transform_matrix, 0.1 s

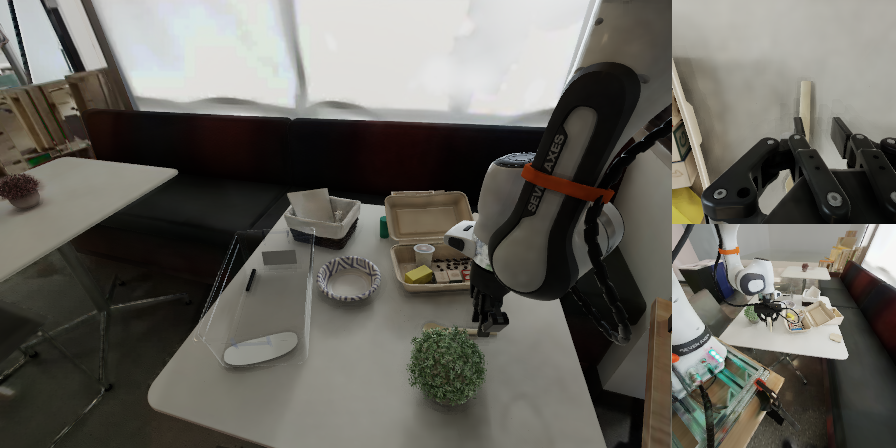R 360 -41 36, -2 0 -100, -58 81 1, 32. Camera 281 454 580, 55 -62 -56, -78 -63 -6
matrix: -0.811 -0.584 -0.016 0.360 -0.584 0.811 -0.005 -0.041 0.016 0.006 -1.000 0.036; gripper: 0.032

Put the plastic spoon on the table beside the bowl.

matrix: -0.807 -0.590 0.000 0.367 -0.590 0.807 -0.004 -0.043 0.002 -0.004 -1.000 0.036
